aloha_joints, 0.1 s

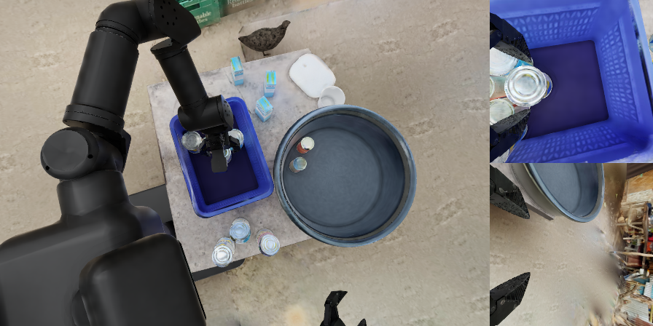R joints 7 -8 -19 -116 12 46 41, 482 -348 205, 78 19 -59, 25 -97 1, 95. L joints 92 116 35 -125 21 35 -15, 209 262 70, -2 -17 -99, -98 18 -1, 86. Camera 239 81 1113, 4 11 -99, 95 -30 1
[1.605, 2.028, 0.609, -2.180, 0.370, 0.610, -0.254, 0.91, 0.125, -0.136, -0.331, -2.018, 0.204, 0.811, 0.714, 1.00]

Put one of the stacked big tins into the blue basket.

[1.591, 2.017, 0.603, -2.196, 0.367, 0.618, -0.263, 0.90, 0.125, -0.136, -0.331, -2.018, 0.204, 0.811, 0.714, 1.00]
